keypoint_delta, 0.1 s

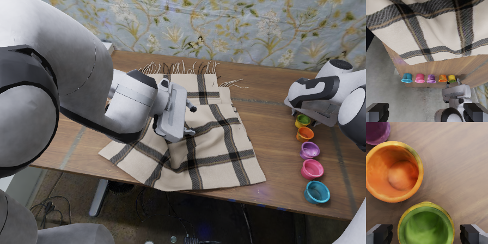R 502 764 597, 0 100 0, -77 0 63, 70. L 30 591 457, 85 53 -7, 8 0 100, 78. Camera 807, 0 80 60, 100 0 0

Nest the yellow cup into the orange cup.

R500500500496500503504500496 L500500500500500496500500505
